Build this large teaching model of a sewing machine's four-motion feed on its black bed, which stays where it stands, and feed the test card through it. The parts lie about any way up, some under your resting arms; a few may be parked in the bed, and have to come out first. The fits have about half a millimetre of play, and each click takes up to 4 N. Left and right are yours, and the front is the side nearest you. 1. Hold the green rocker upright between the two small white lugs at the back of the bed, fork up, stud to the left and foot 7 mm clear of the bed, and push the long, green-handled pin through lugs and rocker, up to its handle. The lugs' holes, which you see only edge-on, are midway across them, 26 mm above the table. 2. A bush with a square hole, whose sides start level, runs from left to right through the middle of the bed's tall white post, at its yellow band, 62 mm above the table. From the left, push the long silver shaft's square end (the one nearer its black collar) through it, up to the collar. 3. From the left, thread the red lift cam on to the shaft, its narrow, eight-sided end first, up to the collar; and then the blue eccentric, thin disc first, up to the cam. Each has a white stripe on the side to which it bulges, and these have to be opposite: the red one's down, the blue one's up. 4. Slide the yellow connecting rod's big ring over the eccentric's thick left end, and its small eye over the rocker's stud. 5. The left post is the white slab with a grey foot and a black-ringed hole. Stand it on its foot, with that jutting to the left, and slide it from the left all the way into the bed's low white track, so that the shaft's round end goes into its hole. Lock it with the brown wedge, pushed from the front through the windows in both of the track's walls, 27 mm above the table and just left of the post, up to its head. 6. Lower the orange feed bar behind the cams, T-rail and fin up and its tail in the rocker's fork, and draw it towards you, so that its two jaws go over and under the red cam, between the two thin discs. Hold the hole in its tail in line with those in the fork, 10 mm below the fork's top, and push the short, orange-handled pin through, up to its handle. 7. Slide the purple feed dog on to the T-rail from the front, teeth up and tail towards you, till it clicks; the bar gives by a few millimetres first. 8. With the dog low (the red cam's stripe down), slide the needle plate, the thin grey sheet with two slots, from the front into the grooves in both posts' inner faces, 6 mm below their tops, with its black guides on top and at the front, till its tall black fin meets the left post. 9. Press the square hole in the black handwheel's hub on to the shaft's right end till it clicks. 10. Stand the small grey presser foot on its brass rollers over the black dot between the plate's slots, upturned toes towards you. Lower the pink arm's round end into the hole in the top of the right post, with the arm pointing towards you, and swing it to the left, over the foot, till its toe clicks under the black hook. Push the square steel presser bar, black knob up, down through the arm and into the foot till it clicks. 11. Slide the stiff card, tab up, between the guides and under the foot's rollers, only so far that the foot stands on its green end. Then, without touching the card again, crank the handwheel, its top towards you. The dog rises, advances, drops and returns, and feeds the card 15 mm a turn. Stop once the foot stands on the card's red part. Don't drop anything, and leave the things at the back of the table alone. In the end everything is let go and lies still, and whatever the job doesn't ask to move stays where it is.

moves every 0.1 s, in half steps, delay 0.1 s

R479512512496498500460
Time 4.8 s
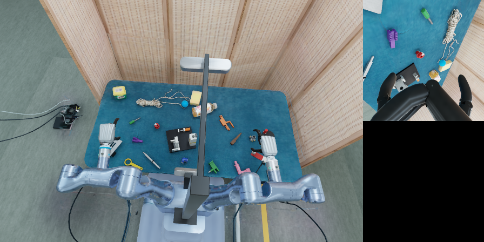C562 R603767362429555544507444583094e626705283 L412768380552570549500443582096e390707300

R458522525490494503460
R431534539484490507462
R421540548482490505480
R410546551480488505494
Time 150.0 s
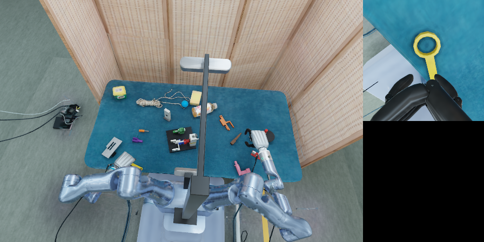C562 R595775368432568527500463593038e608728249 L424812341523597491563492577033e391713292

L504502500
L508504501
L510506501
L512506503
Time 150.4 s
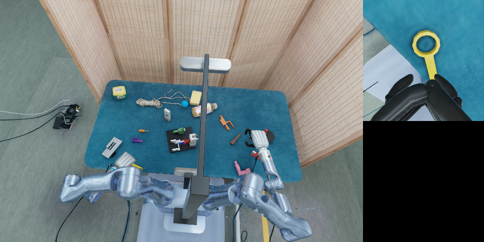C562 R595774368432568527500463593038e608728250 L425813340523597491564492577033e391714292

L510506505
L508506505
L508508505
L508506505
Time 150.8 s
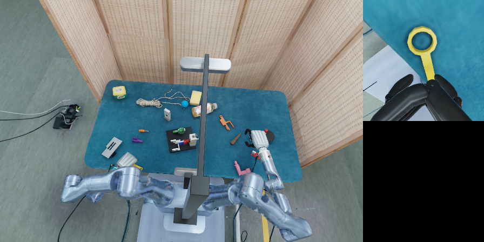C562 R595774368432569527500463593038e608728250 L428815341523597491564492576033e392716292

L506506506
L506508506
L504508504
L502510504
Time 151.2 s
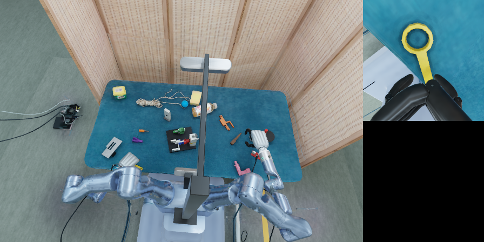C562 R595774368432569527500463593038e608728250 L430816341523597490564492576033e392717292

L502512504
L502510504
L502510504
L500512504
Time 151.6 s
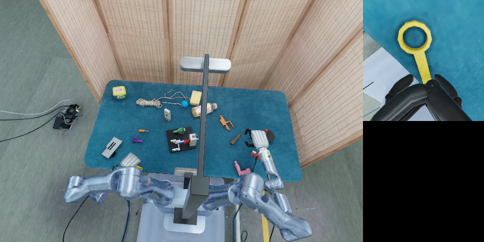C562 R595774368432569527500463593038e608728250 L431818341523597490564492576033e393719292

L500512502
L500512502
L500514502
L500512502
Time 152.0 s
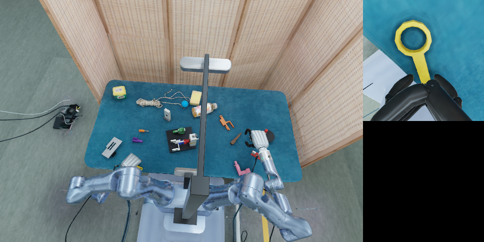C562 R595774368432569527500463593038e608728250 L431821341523597491564492576033e394722292

L500510502
L500508502
L498506500
L500500500
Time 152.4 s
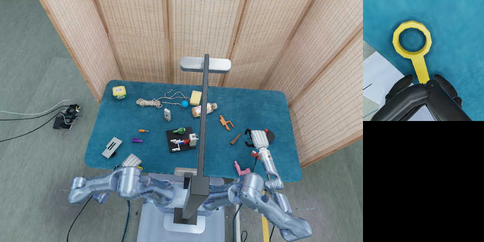C562 R595774368432569527500463593038e608728250 L432822341523597491564492577033e395723292

hold
hold
hold
hold
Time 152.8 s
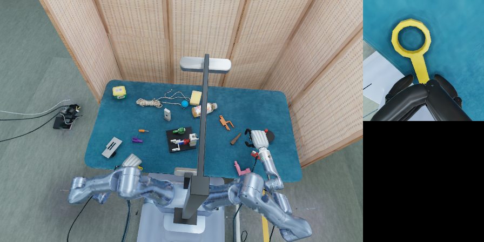C562 R595774368432569527500463593038e608728250 L432822341523597491564492577033e395723291

hold
L496498500
L496498500
hold
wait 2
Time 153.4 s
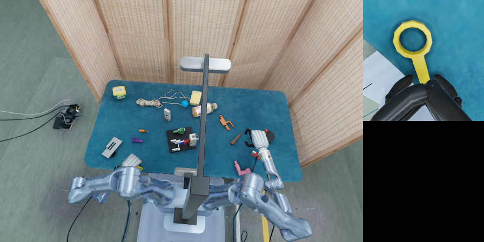C562 R595774368432569527500463593038e608728250 L432822341523597491564492577033e394723291

L500500502502500498469
L500500502502500498469
L502500498500502500487
L504500498500502500487
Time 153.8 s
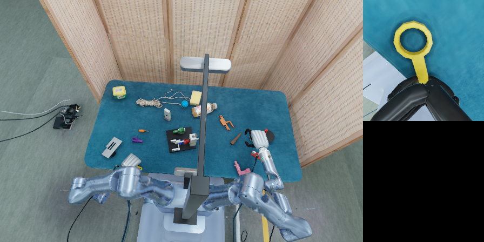C562 R595774368432569527500463593038e608728250 L431822341523597491563492577016e395723291

L502500498500502500487
hold
hold
hold
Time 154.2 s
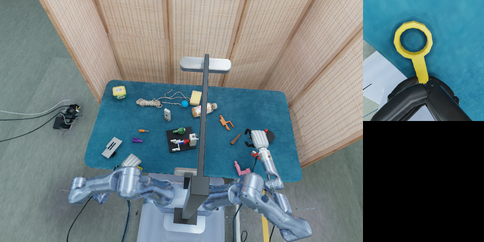C562 R595774368432569527500463593038e608728250 L432822341523597491564492577016e394723291

hold
L504474502498498498490
L506450504496496498490
L518444523483478487490
L535452537468462478490
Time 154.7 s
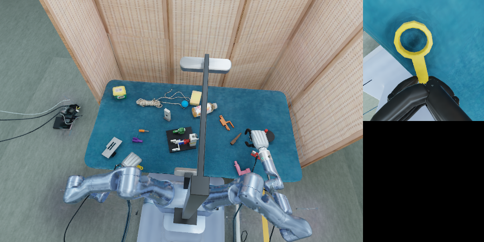C562 R595774368432569527500463593038e608728250 L434816342526596489561493579016e392717292

L550466546462456475490
L555478544458454471490
L557488540458454469490
L557490542458454469490
